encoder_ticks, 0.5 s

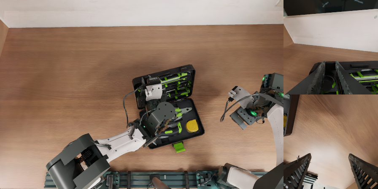R joints -19 79 56 -55 0 -61, 252 -342 119, 18 -6 -98, 63 -76 16, 94. L joints -52 93 42 38 -65 -11, 351 41 214, 97 22 -12, 21 -98 -3, 25. Camera 38 45 886, 35 2 -93, 0 -100 -2
1829,2950,2682,1420,2042,1360,94,1458,3108,2522,2484,1310,1920,25

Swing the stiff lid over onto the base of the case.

1829,2950,2682,1420,2042,1360,94,1459,3105,2526,2491,1302,1915,36
